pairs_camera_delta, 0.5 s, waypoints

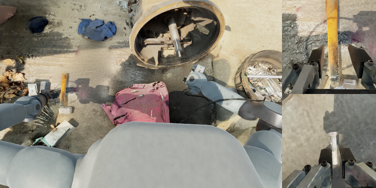R 306 -74 1209, 12 -4 99, 91 41 -10, 10. L -491 -18 1099, 0 -25 97, 100 -2 0, 37. Camera 1187, 0 -22 -97

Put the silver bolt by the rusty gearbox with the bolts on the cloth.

R: position x=-147 y=+54 z=-42 rotation rx=-0.5 ry=-2.8 rz=-12.0 grip=-10 | L: position x=+0 y=+0 z=+0 grip=+1
